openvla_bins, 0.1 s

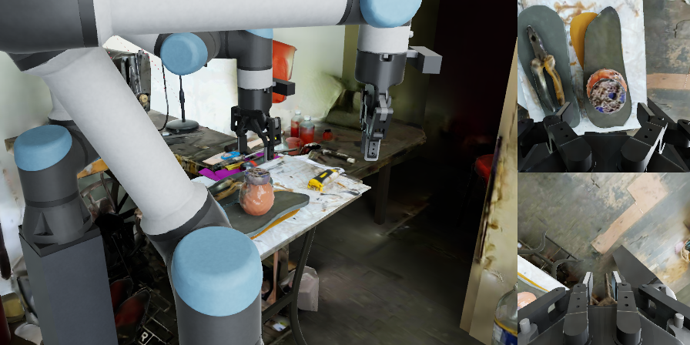R 183 -44 823, -3 92 39, -1 39 -92, 26. L -8 -44 1131, 0 91 41, 67 30 -68, 80. Camera 596, 0 -92 -40

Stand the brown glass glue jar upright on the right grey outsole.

128 128 128 128 128 128 79 128 128 128 128 128 128 239
